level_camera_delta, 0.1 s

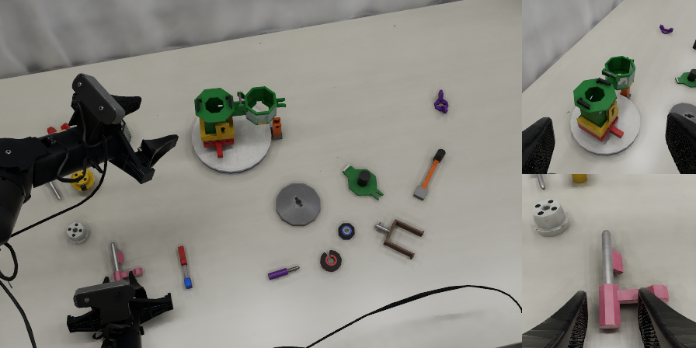R -237 966 244, -22 54 81, 97 5 23, 34. L -161 739 423, 64 49 59, 67 0 -74, 79. Camera 986, 0 91 42, 100 0 0

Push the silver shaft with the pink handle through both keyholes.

R498499499500499500498 L500500500500500500501
